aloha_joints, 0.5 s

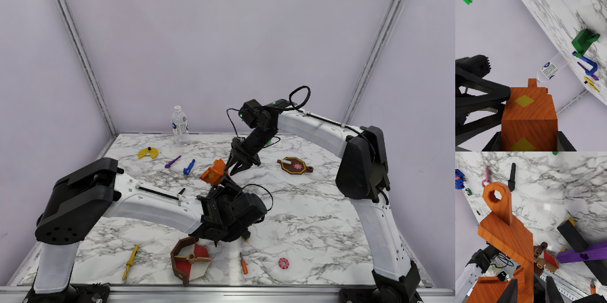R joints 38 129 123 -68 -38 47, 325 -9 170, -20 63 -75, -12 -78 -62, 21. L joints -74 119 77 -6 -78 84, 281 17 158, 98 14 -14, -19 64 -75, 48. Camera -174 1 659, 77 -1 -64, 0 -100 1
[-1.295, 2.075, 1.347, -0.096, -1.364, 1.467, 0.51, 0.668, 2.255, 2.155, -1.178, -0.670, 0.817, 0.22]

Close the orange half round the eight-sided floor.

[-1.295, 2.075, 1.347, -0.096, -1.364, 1.467, 0.40, 0.686, 2.266, 2.125, -1.108, -0.665, 0.845, 0.22]
